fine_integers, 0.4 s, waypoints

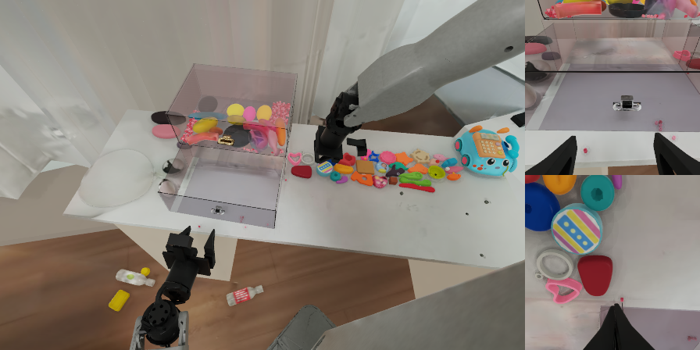R 407 -447 104, 13 9 -99, -63 78 -1, 0. L 473 -58 104, 56 -79 -25, -81 -58 1, 61. Base. Head -45 55. Camera 186 4 718, 41 -39 -82, -70 -71 0
40739,-44668,10421,-9953,28121,666,0,47262,-5759,10355,18832,-9595,14604,6107,0,0,0,-7823,9629

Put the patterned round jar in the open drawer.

39906,-45456,9780,-11555,27508,1379,4106,47251,-5762,10345,18832,-9596,14592,6270,-2,-3,-3,-7814,9629
